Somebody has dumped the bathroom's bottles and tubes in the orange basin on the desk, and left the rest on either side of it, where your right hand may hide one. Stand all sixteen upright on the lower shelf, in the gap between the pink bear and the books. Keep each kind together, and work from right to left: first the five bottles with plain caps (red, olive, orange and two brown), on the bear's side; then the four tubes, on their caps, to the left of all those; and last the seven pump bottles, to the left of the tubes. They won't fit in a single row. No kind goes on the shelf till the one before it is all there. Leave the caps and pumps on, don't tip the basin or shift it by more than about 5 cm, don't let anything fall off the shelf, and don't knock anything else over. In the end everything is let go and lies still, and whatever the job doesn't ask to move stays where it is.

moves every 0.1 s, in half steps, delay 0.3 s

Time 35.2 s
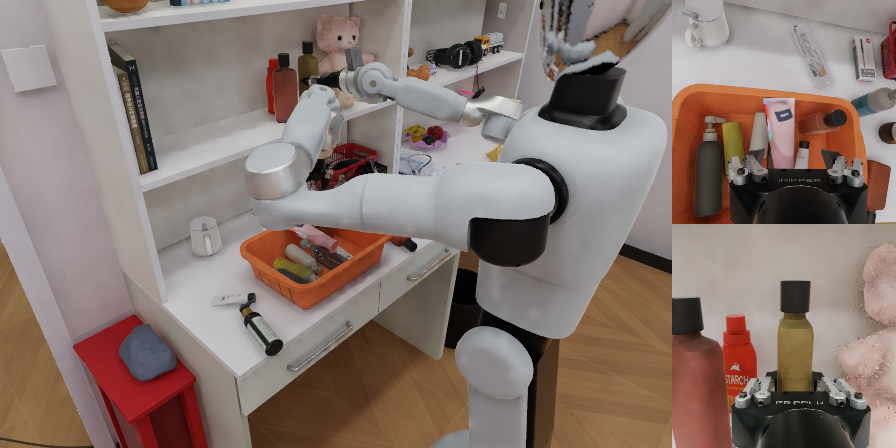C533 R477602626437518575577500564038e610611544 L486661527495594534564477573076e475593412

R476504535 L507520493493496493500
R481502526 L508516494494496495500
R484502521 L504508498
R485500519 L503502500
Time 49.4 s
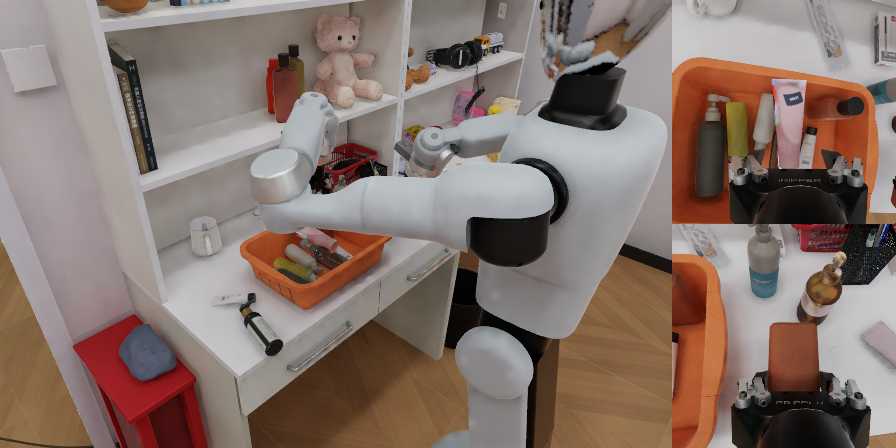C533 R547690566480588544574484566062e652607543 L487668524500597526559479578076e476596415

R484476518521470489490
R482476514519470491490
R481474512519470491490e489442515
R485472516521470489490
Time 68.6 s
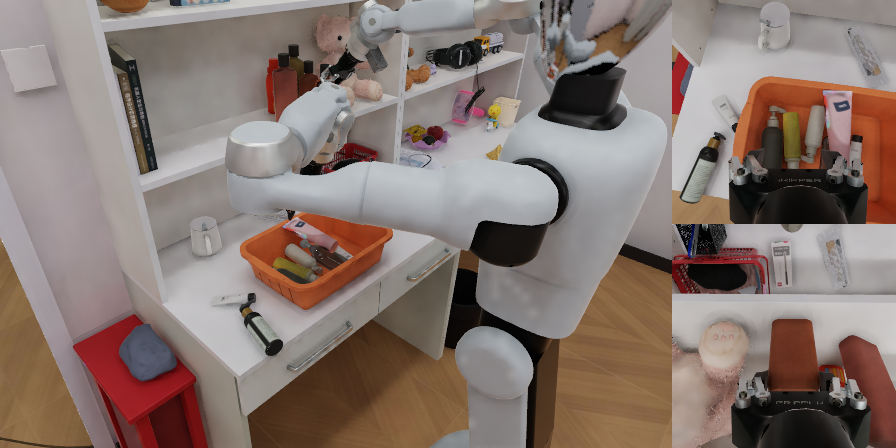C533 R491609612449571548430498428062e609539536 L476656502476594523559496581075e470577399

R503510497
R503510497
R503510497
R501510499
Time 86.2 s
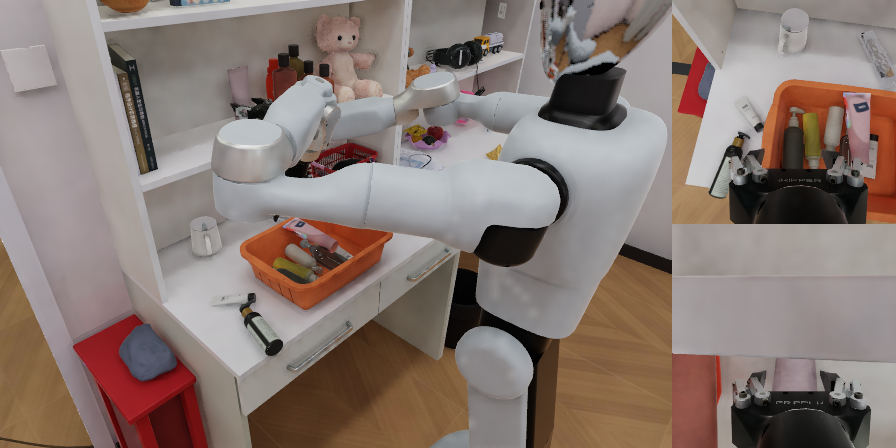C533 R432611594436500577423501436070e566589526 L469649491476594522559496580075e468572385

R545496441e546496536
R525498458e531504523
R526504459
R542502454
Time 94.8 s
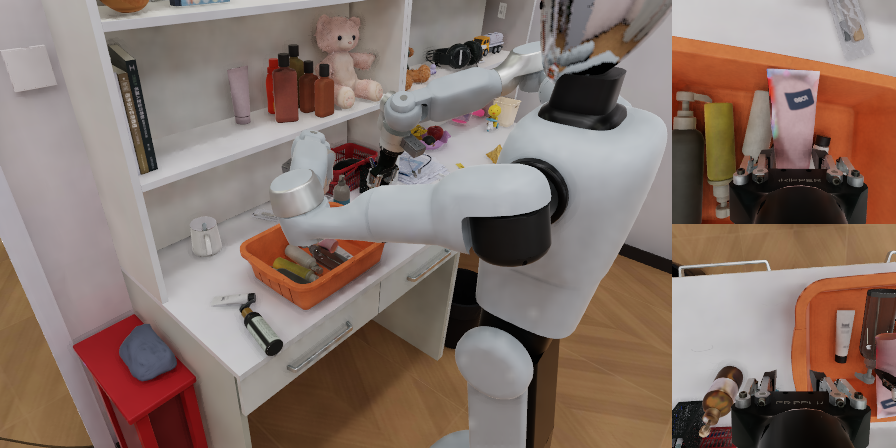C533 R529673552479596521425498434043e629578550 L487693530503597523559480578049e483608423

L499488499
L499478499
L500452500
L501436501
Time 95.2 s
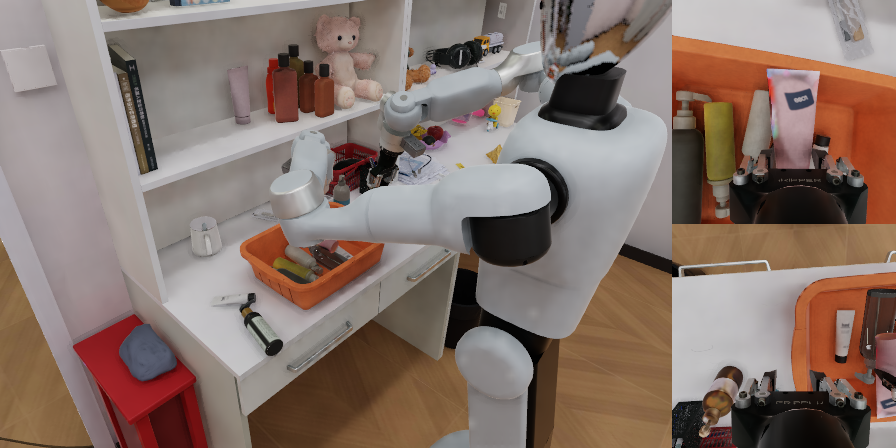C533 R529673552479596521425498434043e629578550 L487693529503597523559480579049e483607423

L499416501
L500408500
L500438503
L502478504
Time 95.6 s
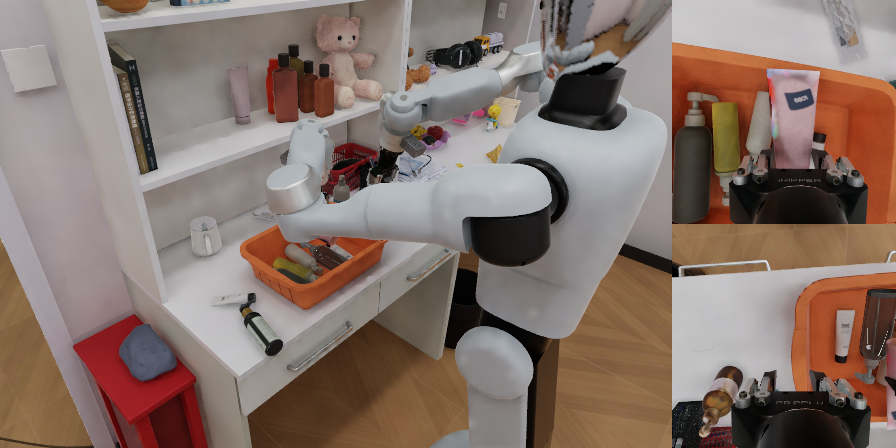C533 R529673552479596521425498434043e629578550 L487682528503597522558480579049e482604422

hold
hold
hold
hold
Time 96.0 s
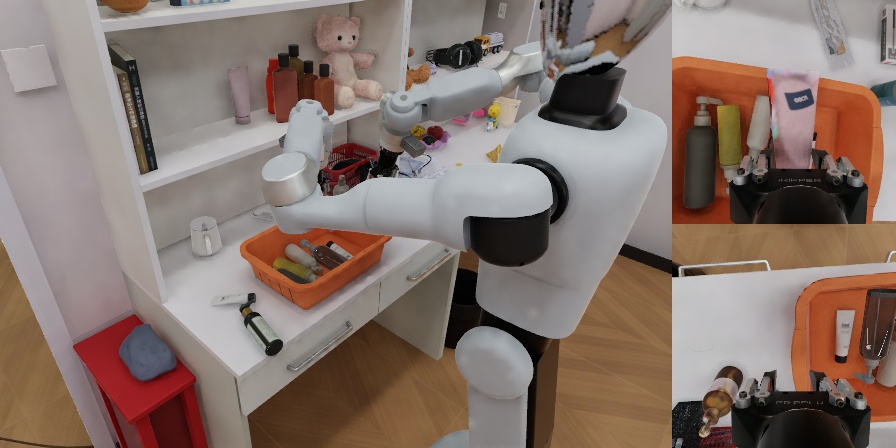C533 R529673552479596521425498434043e629578550 L487675529503597523559480578049e480600421

L493478505508502510490
L485460511515504519490
L487440518521506525490
L488436519525508526490
L489434517527508527490
L488434513525506529490
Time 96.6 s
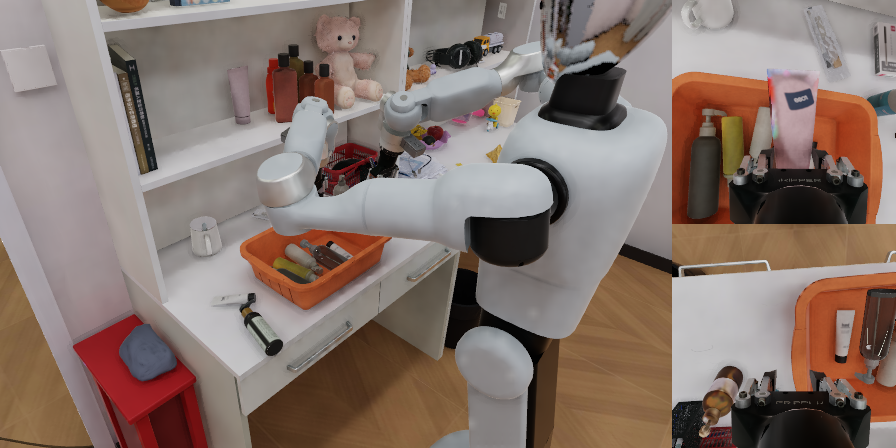C533 R529673552479596521425498434043e629578550 L483668531492595531562480576049e478599417

L492432517525508529490e483474468
L491434516525508526490e484476470
L485434513525506526490
L488436513524506527490
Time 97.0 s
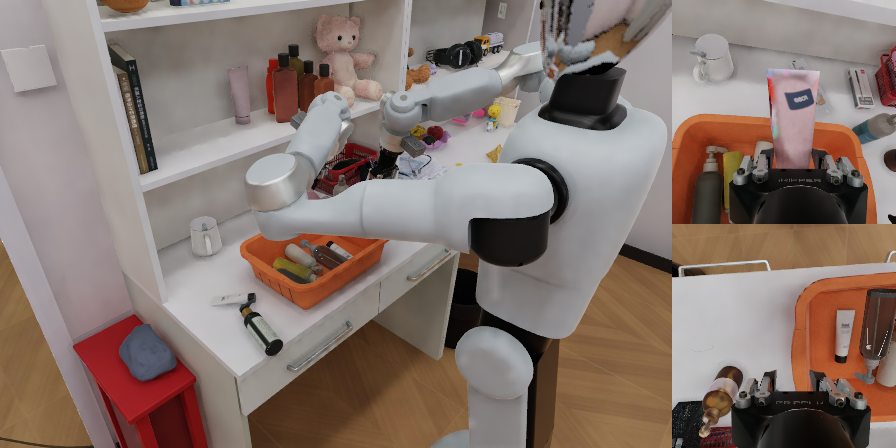C533 R529673552479596521425498434043e629578550 L479655534475583549569480570049e474596409

L489434515525506529490
L489434515527506527490
L486436512525506526490e495514473
L488436513525506526490e496518478
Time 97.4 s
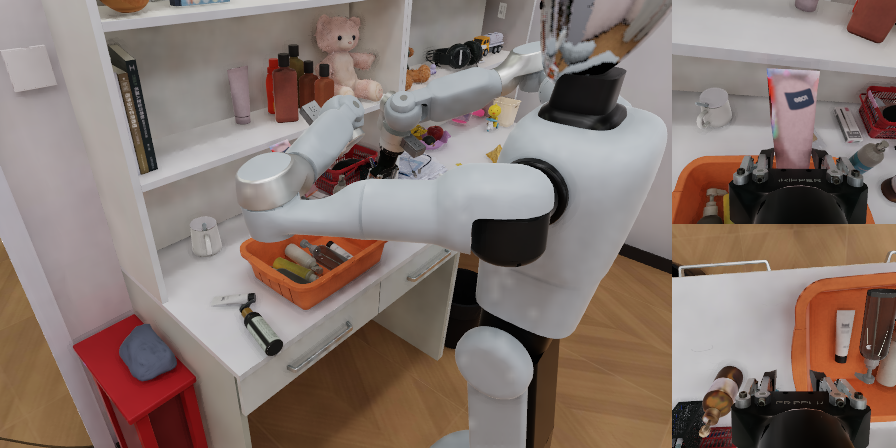C533 R529673552479596521425498434043e629578550 L474641537461566564575482564049e472594403

L488438513525506526490
L487436515524506527490
L482438516524506527490
L481438518525506526490
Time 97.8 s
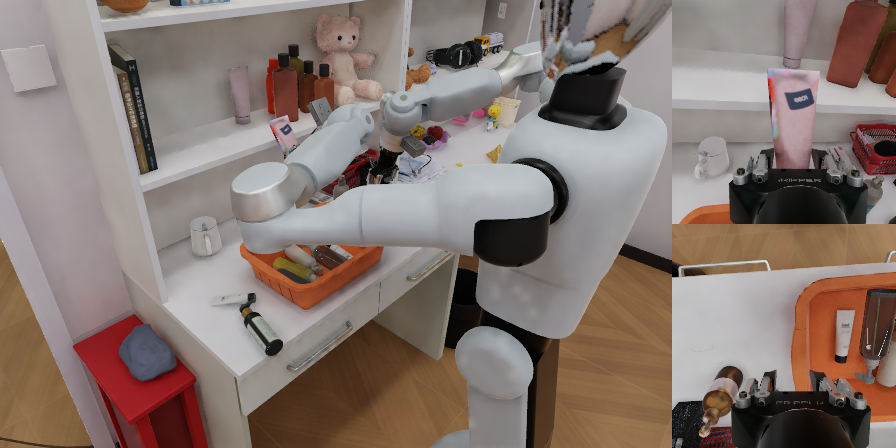C533 R529673552479596521425498434043e629578550 L470627540453544576580486558049e471595399

L475440521525504526490e501518490
L474442525525504526490e503522497
L464448540522504523490
L454452553521502522490
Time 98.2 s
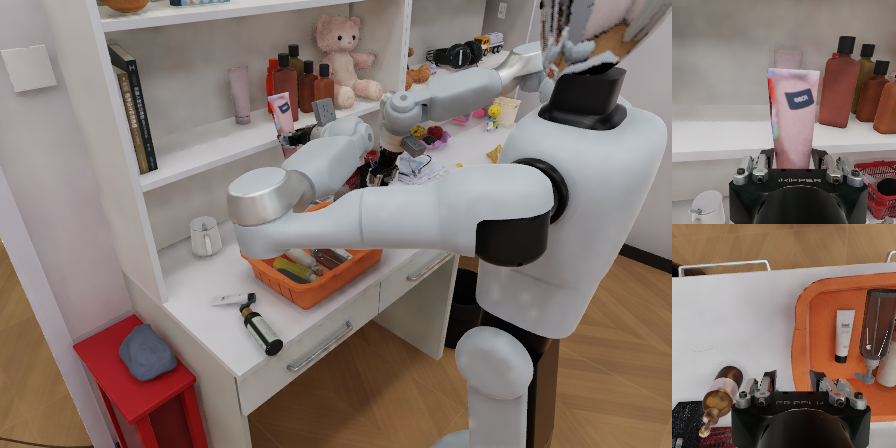C533 R529673552479596521425498434043e629578550 L466614544449519584585493553049e470596396

L450474560510500512490
L452496562
L453496563e518516549
L468494538e513516531
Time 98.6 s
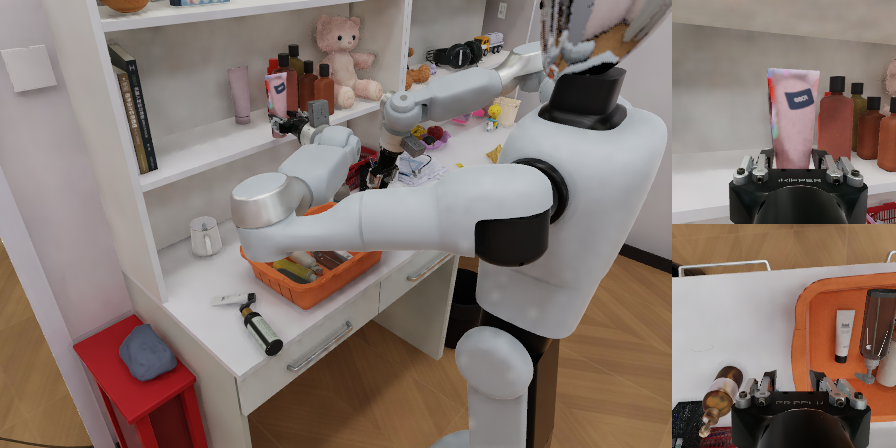C533 R529673552479596521425498434043e629578550 L460605554451501587587498549049e471598400

L466500537
L463500553
L458496564
L463494537
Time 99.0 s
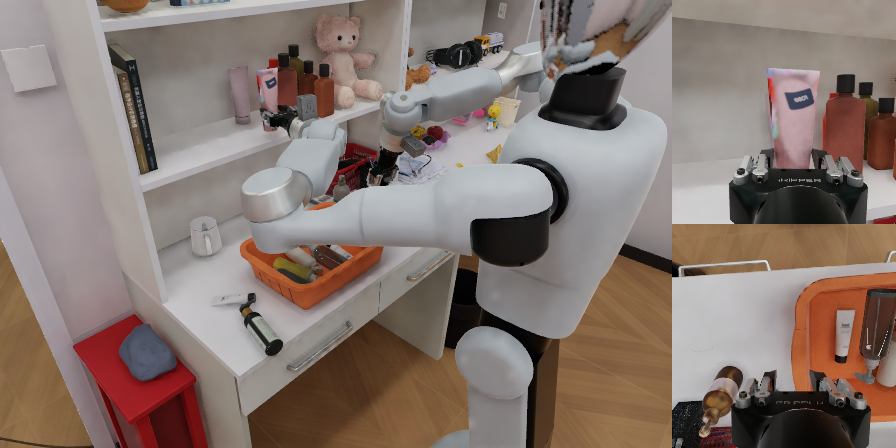C533 R529673552479596521425498434043e629578550 L453606563450501587587498550049e474600408

L462500536e519510533
L464504548
L471506544
L466506531
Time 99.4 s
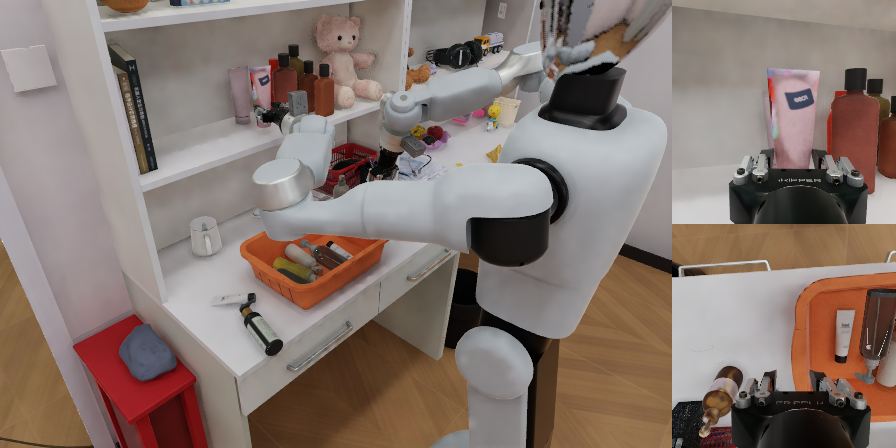C533 R529673552479596521425498434043e629578550 L447606573450501587587498550049e478600417

L470504530
L479500526
L480500519
L482500516
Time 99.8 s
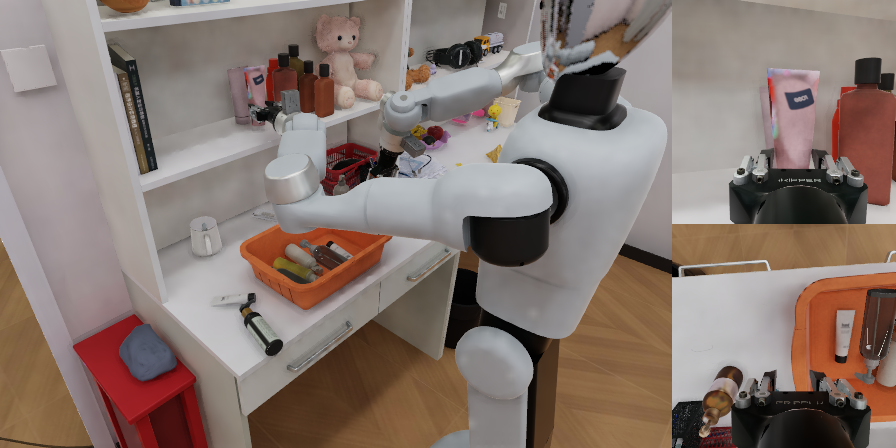C533 R529673552479596521425498434043e629578550 L443608582451501587587498549049e482601424

L487500515
L492498509
L492500506
L495504509
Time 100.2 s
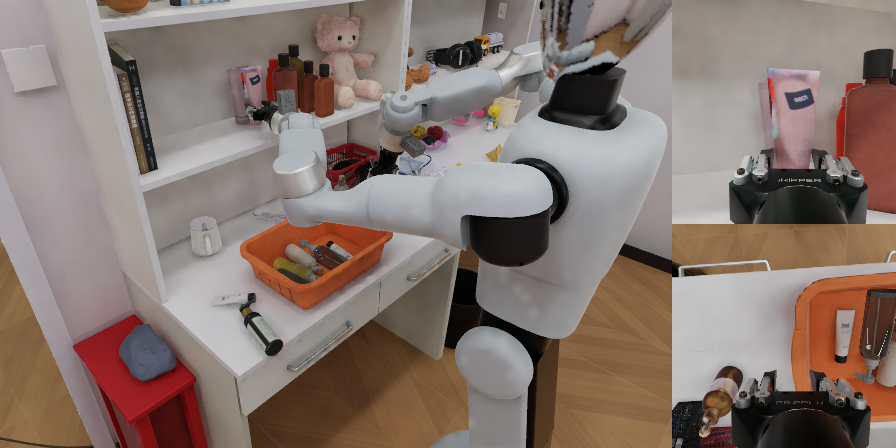C533 R529673552479596521425498434043e629578550 L440609585450501587587498550049e485601428

L496506510
L497510506
L496512502
L499508501
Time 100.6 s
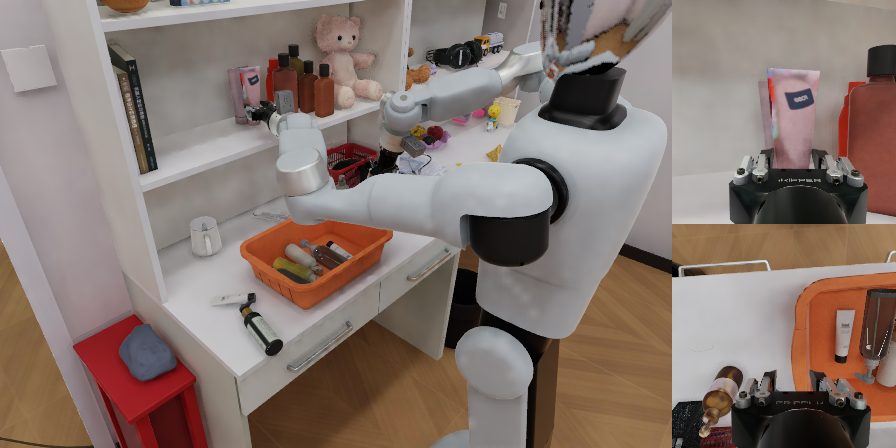C533 R529673552479596521425498434043e629578550 L439610587450501587587498550049e486601430

hold
hold
hold
hold
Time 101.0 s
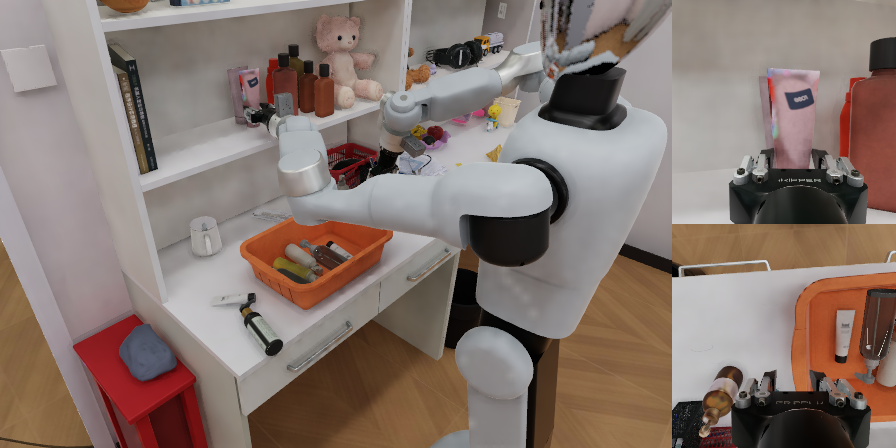C533 R529673552479596521425498434043e629578550 L439611587450501587586498550049e487602430

hold
L501502501500500500526
L503502500500500500526
L501500499500500500522
L500498500500500500507
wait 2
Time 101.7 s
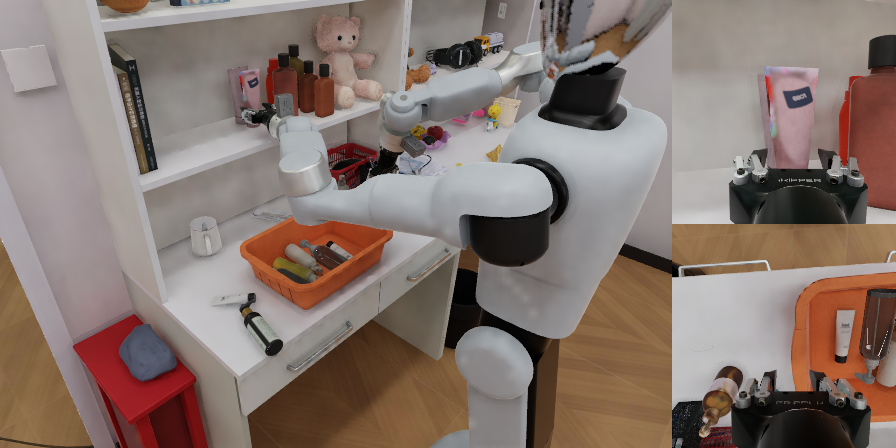C533 R529673552479596521425498434043e629578550 L439612587450501587587498550073e487602430

hold
L513496474
L529494448
L545496438
L561498445
L560496446
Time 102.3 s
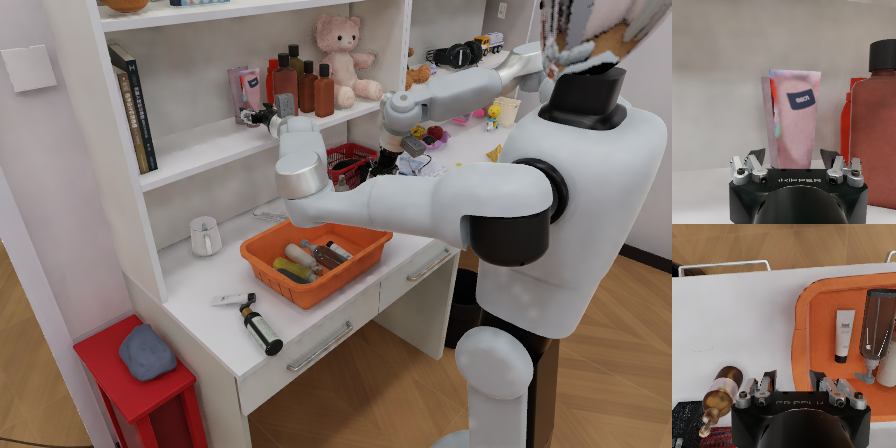C533 R529673552479596521425498434043e629578550 L439611581448501585585498552073e484602425

L541498467
L539498466e490520464
L540498450e486524452
L544498437
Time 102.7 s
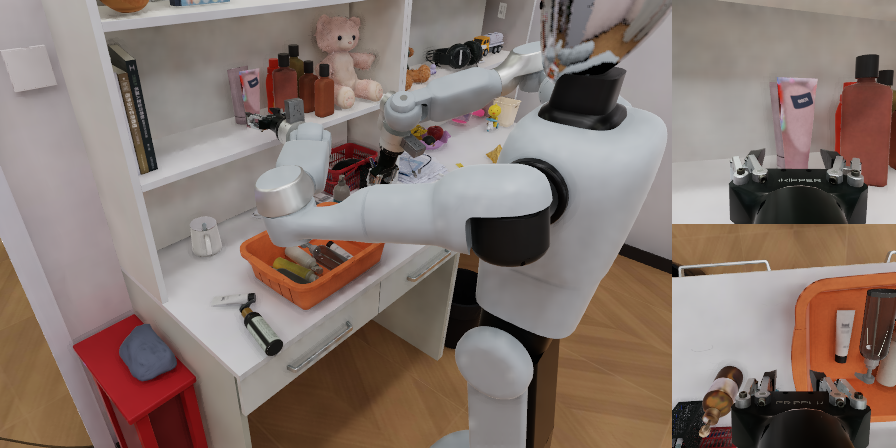C533 R529673552479596521425498434043e629578550 L447610571449501586586498551073e477604413

L539494466
L537498463500502497500
L533504446498500496500
L537506433497500494500
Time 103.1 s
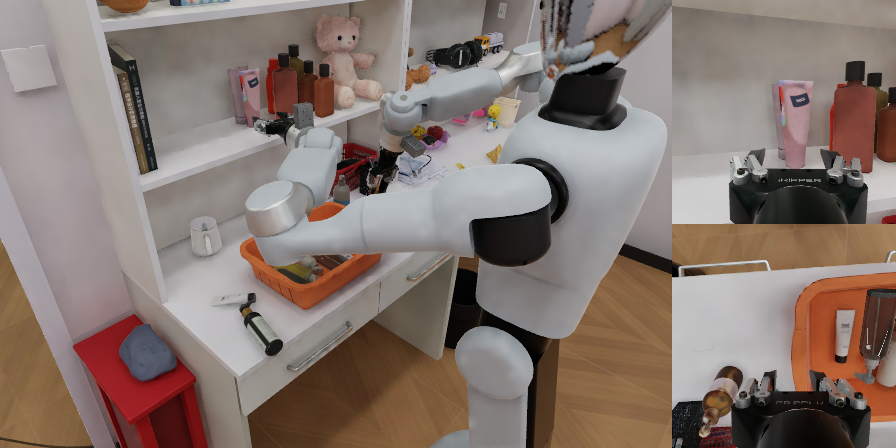C533 R529673552479596521425498434043e629578550 L453610561449501586586498551073e475606404

L531502463
L520516467494496489487e502520480
L503536452488488481487e503526479
L504534455491490481490
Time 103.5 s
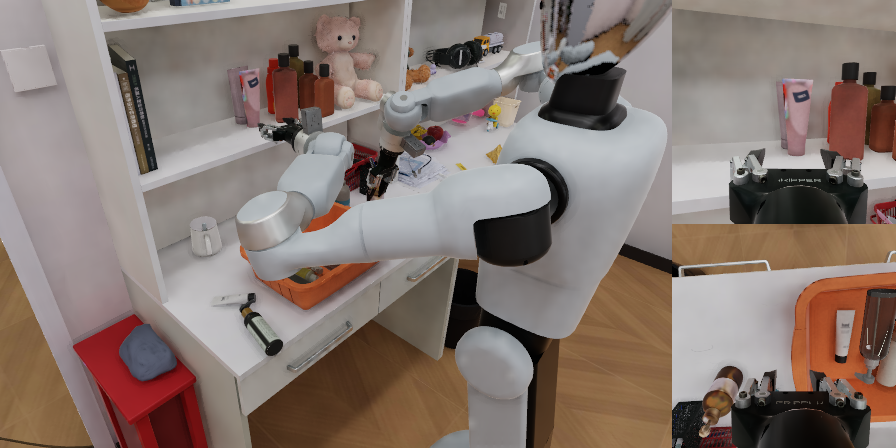C533 R529673552479596521425498434043e629578550 L458611550449504586586497552073e473608397

L500532459489492479500
L492546455485488475500
L493530466491490483500
L494532471491492483500
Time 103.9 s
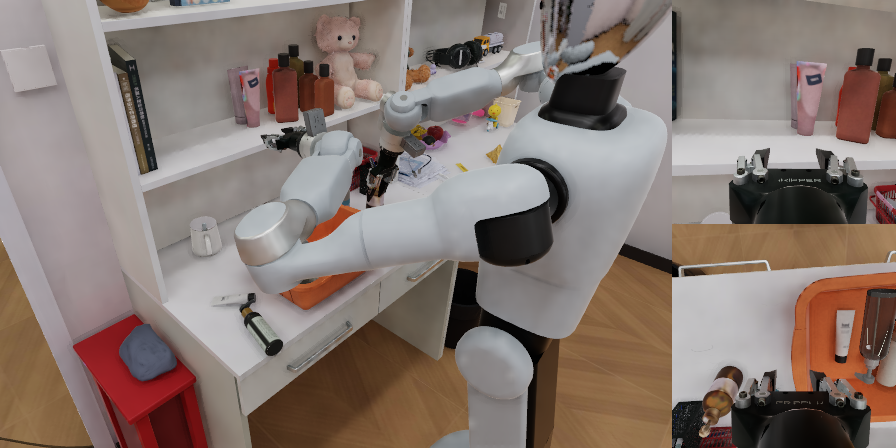C533 R529673552479596521425498434043e629578550 L457619541444519580580490559061e473610394

L487548461485488475500
L487530472488490484500
L487530472489490485500e507518501
L483548463486486477500e507520501
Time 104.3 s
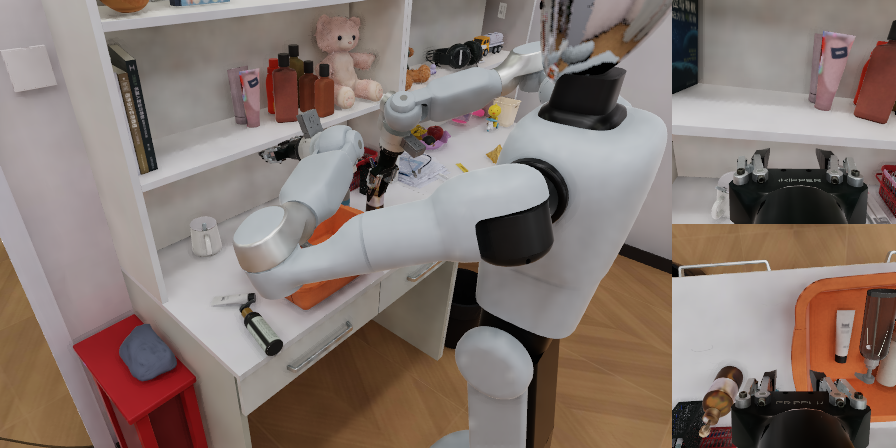C533 R529673552479596521425498434043e629578550 L455628533441536572573484567061e473612392

L486538474489490482500
L485534475489490482500
L483548465485486475500
L482532475489490485500
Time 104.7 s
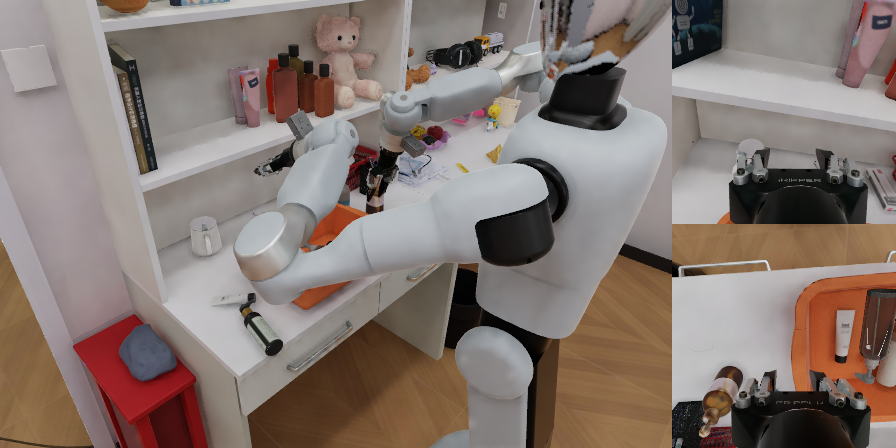C533 R529673552479596521425498434043e629578550 L452635527441549565565482573061e474613391

L482534475489490485500
L483550465485486475500
L482534473489488482500
L482534473491488483500
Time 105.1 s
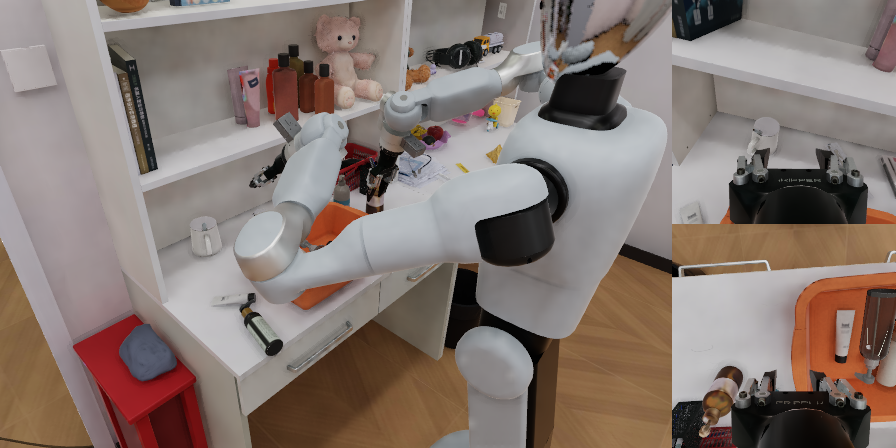C533 R529673552479596521425498434043e629578550 L449643521445563555557480580061e474614392

L483548465486486477500
L482536473488490484500e493480505
L482536473488490484500e492472503
L479546464485486478500
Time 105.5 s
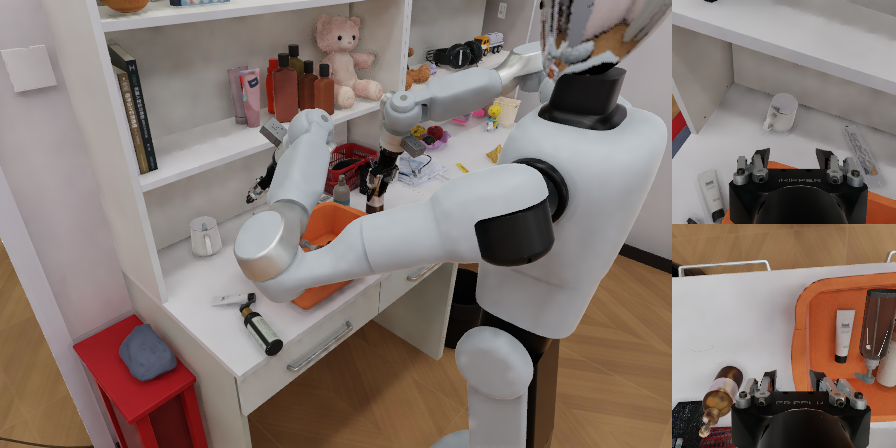C533 R529673552479596521425498434043e629578550 L446652514451576543546480587061e474613393

L477538468488486484500
L480536471489488482500
L484546464486486477500e493470507
L479536470488488484500e489462503
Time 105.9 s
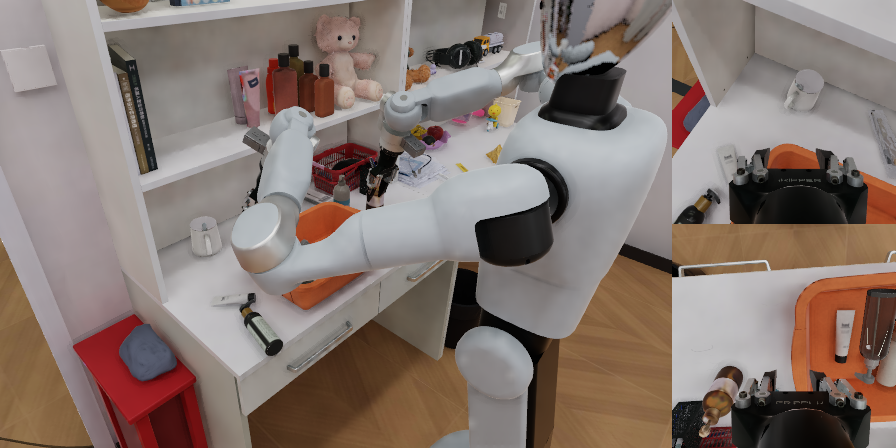C533 R529673552479596521425498434043e629578550 L442660507458585532536483592061e473609393

L474534466488488484500
L480548460486484477500
L479538467488486484500
L484536470488488484500e496480513
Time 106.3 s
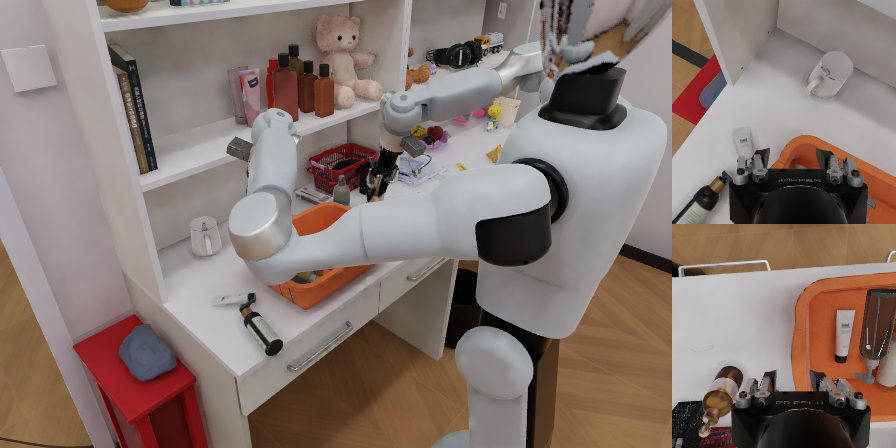C533 R529673552479596521425498434043e629578550 L441668502469592523527486595061e472606395

L490538469488488481500e496478516
L479534467489488485500
L486530471491490486500
L493526478492492488500
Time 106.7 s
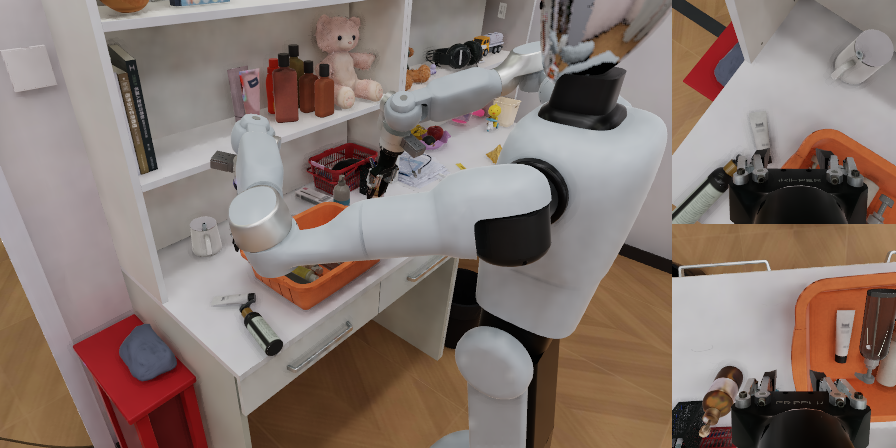C533 R529673552479596521425498434043e629578550 L438676495481597512517492598061e472604398

L494522483492494490500
L494518486494494492500
L497512492497496494500
L497510492498496496500
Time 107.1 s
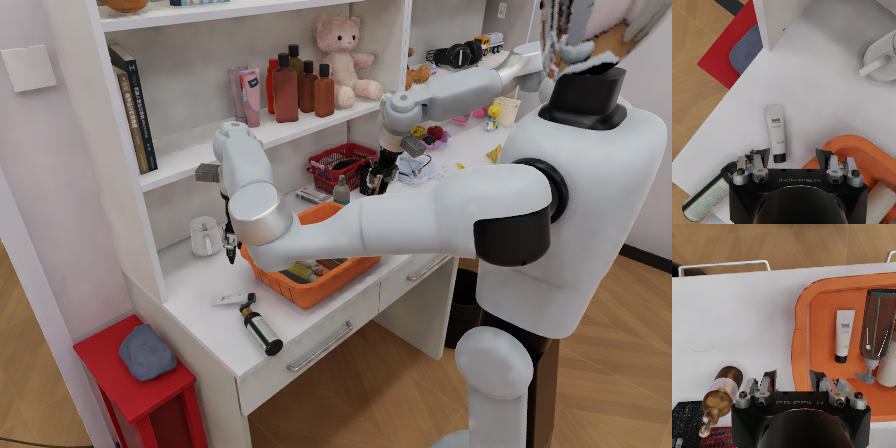C533 R529673552479596521425498434043e629578550 L435681490489599505511496599061e472604400

L500510492497496494500
L501512490495496493500
L500512492497496494500
L498510493
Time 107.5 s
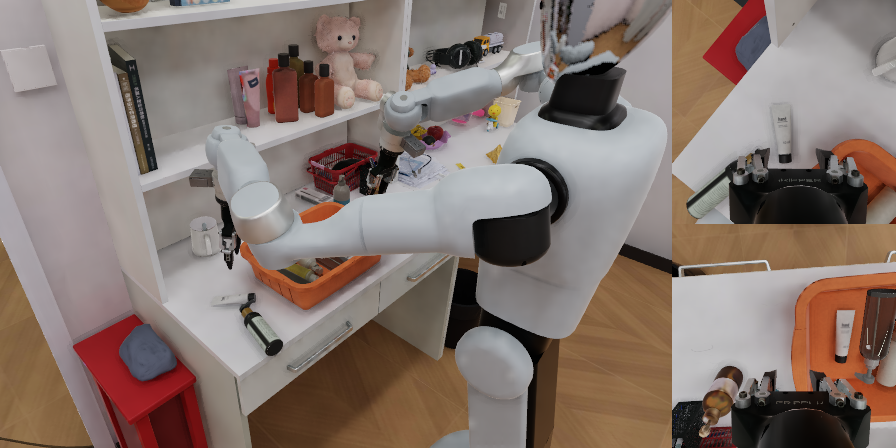C533 R529673552479596521425498434043e629578550 L434683487492600502508498600061e473604402

L500506497
hold
hold
hold
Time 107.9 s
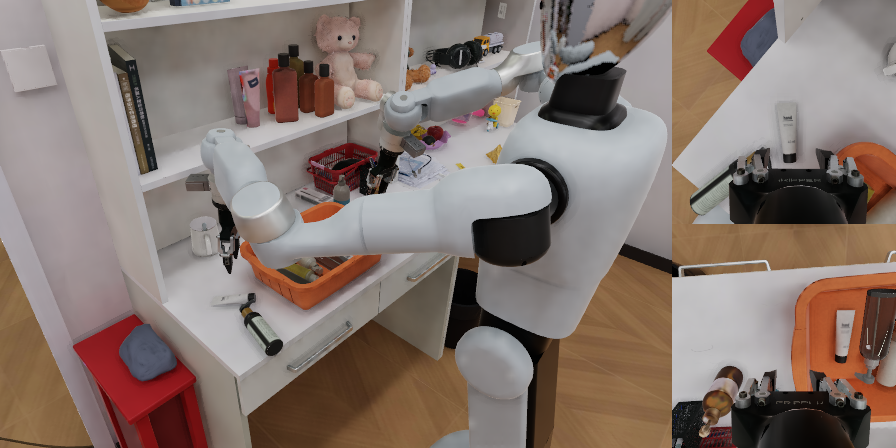C533 R529673552479596521425498434043e629578550 L434685486494600501506499600061e474605404

hold
L501530499497494492500
L500560494495490485500
L497564489495488487500
L492562488497492494500
L497564494e519536520
L503564494e521540519
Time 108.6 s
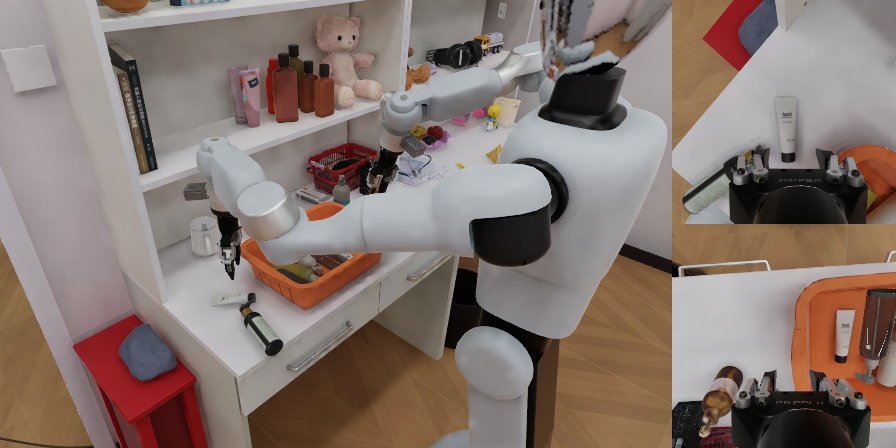C533 R529673552479596521425498434043e629578550 L434693486502600499501501600061e476608408

L506554497
L500540500
L501534499
L501530496
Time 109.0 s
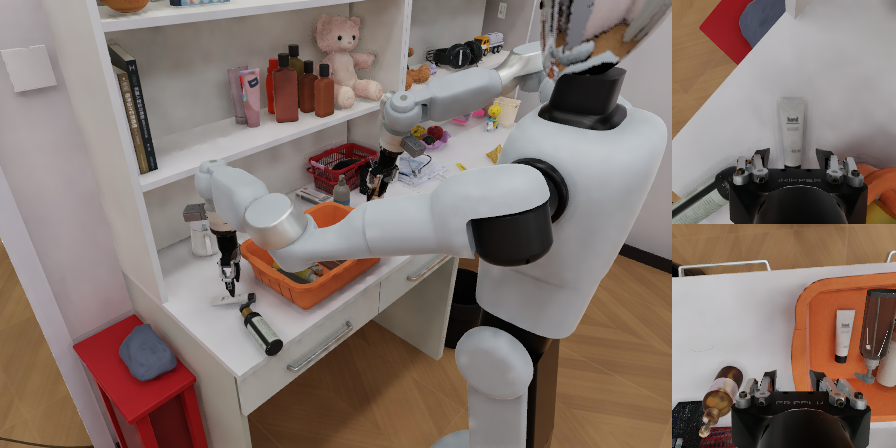C533 R529673552479596521425498434043e629578550 L434705485502600499501501600061e479613411

L501528496
L500516497499498499460
L501506499499498499460
L499500499500500500460
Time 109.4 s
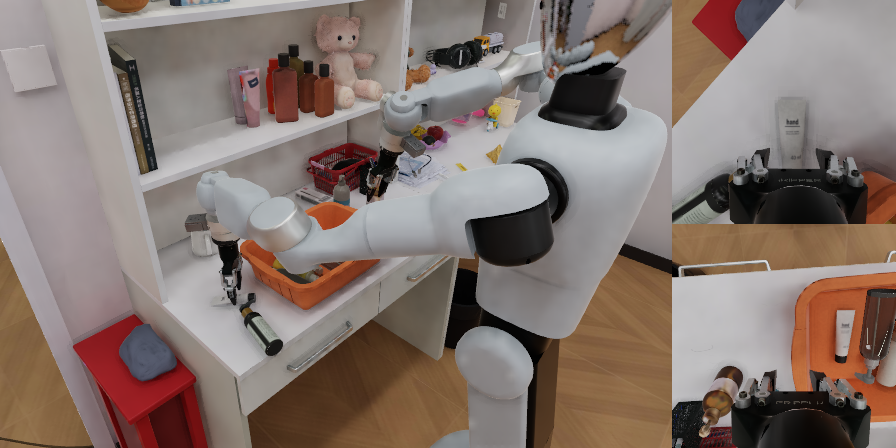C533 R529673552479596521425498434043e629578550 L434711485502600499500501600061e481615413

L497498500500500500477
L497498500500500500479
L499498501500500500479
L501500501500500500479
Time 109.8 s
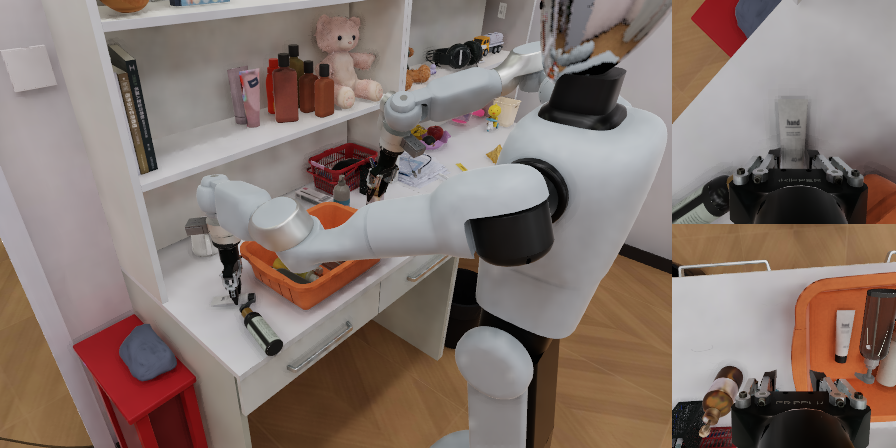C533 R529673552479596521425498434043e629578550 L435712485503600498500502600031e481615414

L501488501
L500476500
L497454503
L497440503
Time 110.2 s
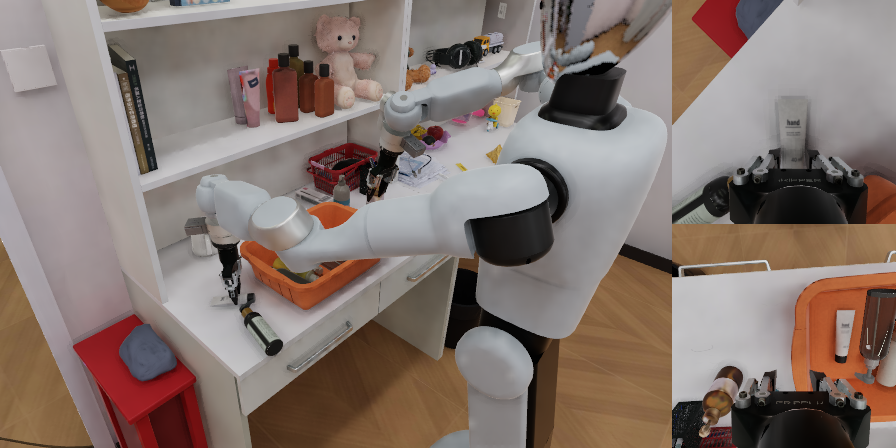C533 R529673552479596521425498434043e629578550 L435711485503600498500502600031e481615413

L499422504
L499410504
L499442504
L499480507
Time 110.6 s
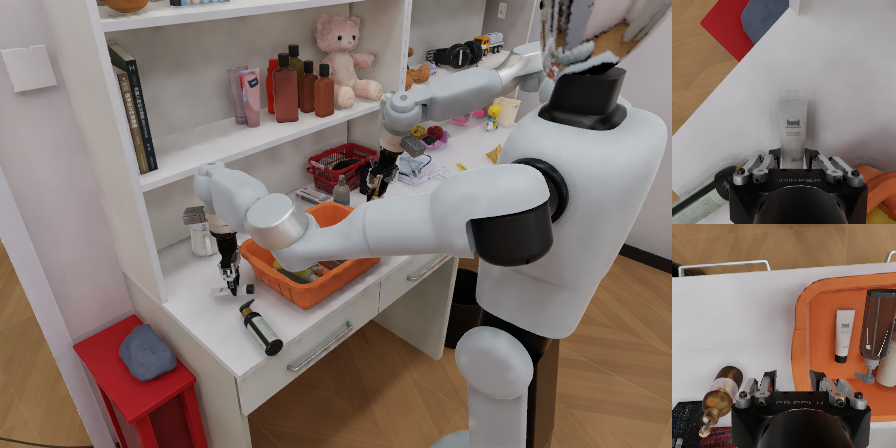C533 R529673552479596521425498434043e629578550 L435700484504600498499502600031e479612411

L501504499
L500504497
hold
hold
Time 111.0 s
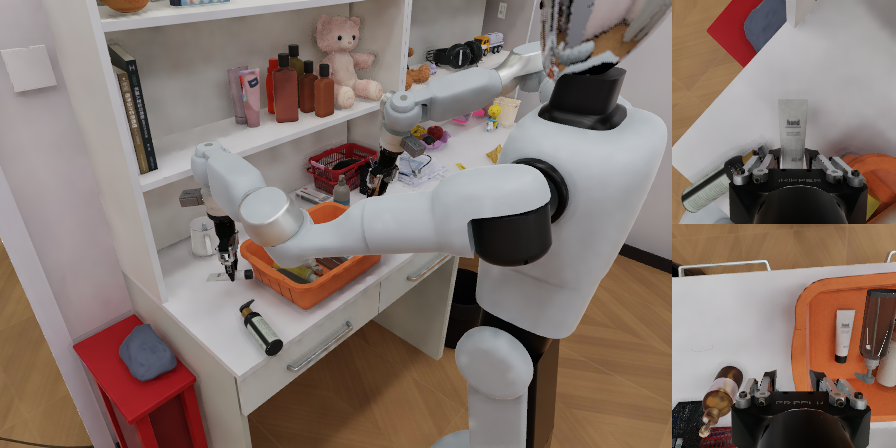C533 R529673552479596521425498434043e629578550 L434693485503600498500502600031e477609408

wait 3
L489480506506506511490
L479462514511510521490
L483442525515516528490
L492434536517518529490
L505430542517518532490
L512430546517518532490
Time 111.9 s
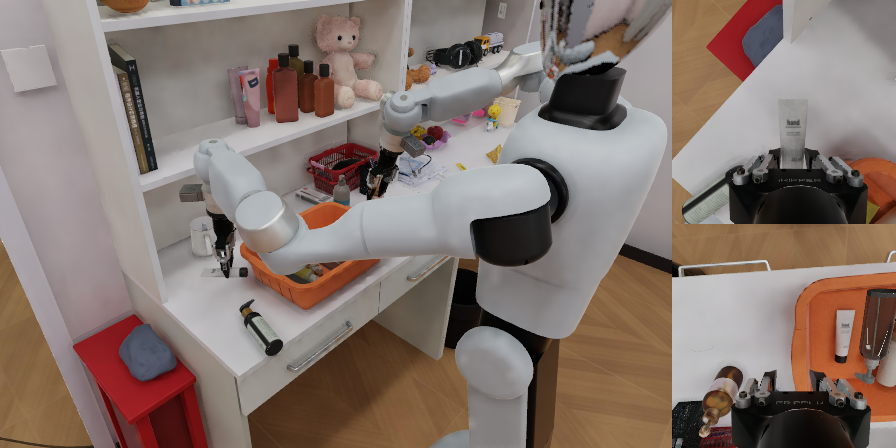C533 R529673552479596521425498434043e629578550 L430687487491599504505496600031e474609402

L525432553517520532490e486470465
L526430551516518533490e486466474
L532430551514518535490
L541432553516518533490
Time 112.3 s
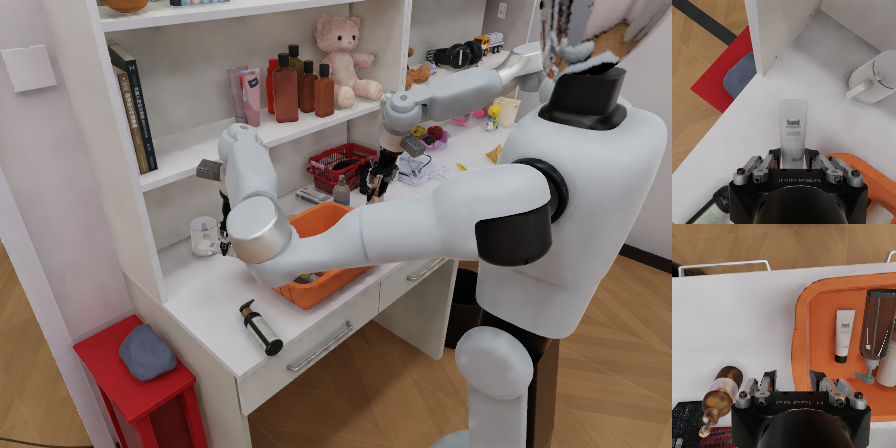C533 R529673552479596521425498434043e629578550 L430674495470594518518487598031e472606394

L544432553517516532490
L544432553516516530490
L548434554516516530490e498480509
L551434557516516533490e498480514
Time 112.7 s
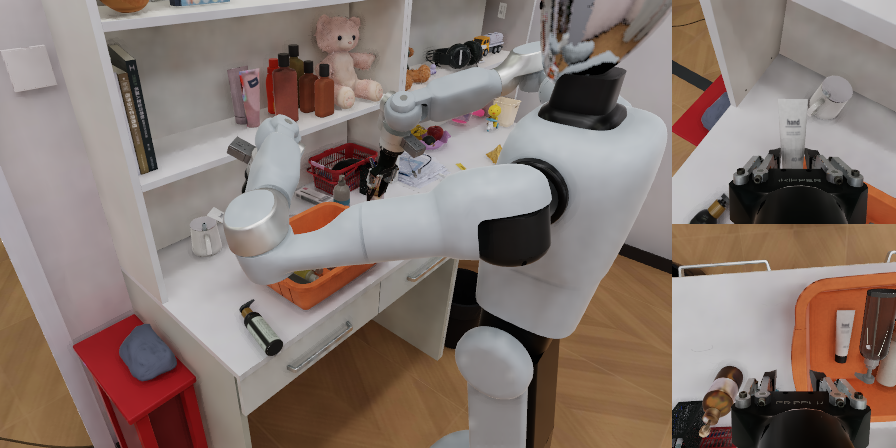C533 R529673552479596521425498434043e629578550 L436660505450581532532483593031e470602391

L551434557516518533490
L552436556516516530490
L549434553517516532490
L552436556517516532490
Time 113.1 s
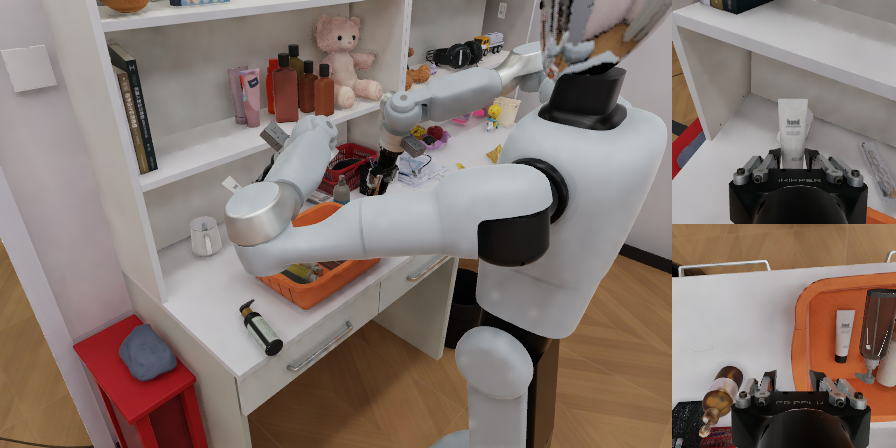C533 R529673552479596521425498434043e629578550 L444647516437563546546482587031e470600393

L551438554516516530490
L549438556516514530490
L545436555517514532490
L545440555516514530490
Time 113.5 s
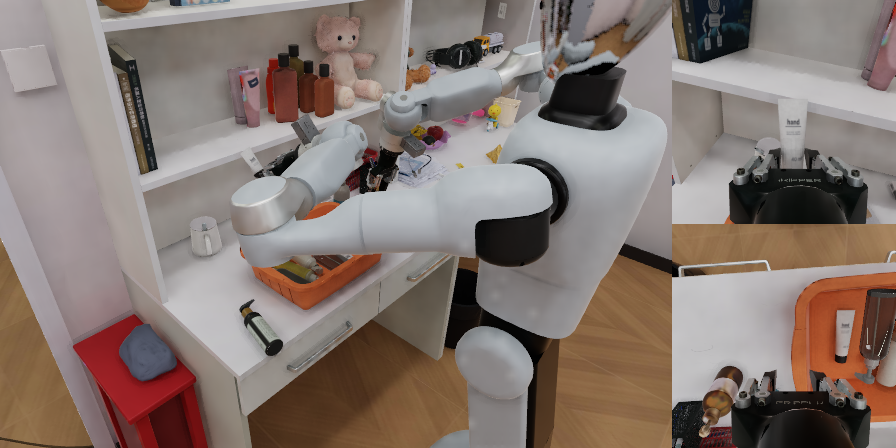C533 R529673552479596521425498434043e629578550 L452634528430541559558485580031e471599398

L541440556516514530490
L535440559517514532490e514514532
L524444563517512532490e516520533
L517450567516512530490
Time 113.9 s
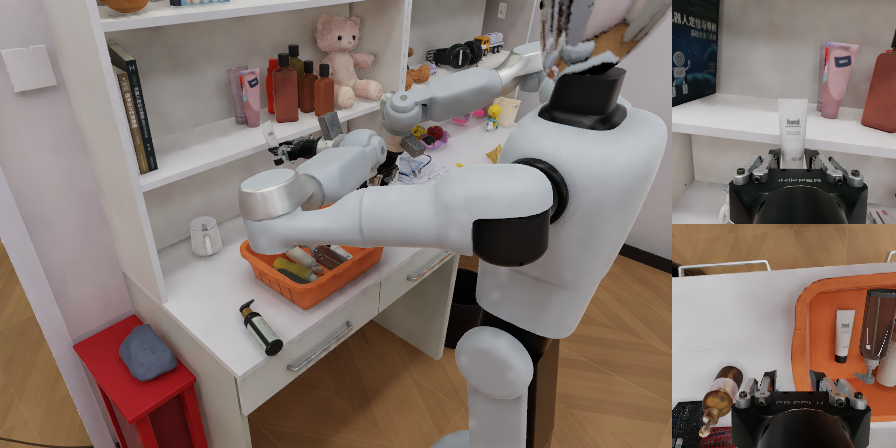C533 R529673552479596521425498434043e629578550 L461620539430517570569490572031e473599406

L490466567509508519490
L465484563505502510490
L453486557505498507490e519514533
L452494556e520520532
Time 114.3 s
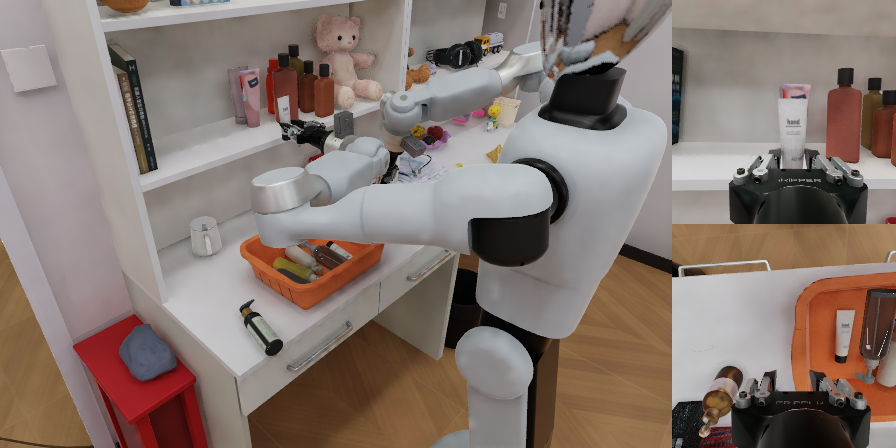C533 R529673552479596521425498434043e629578550 L466611553436496577577498564031e476601413

L446508551
L452506538
L459506530
L467506530
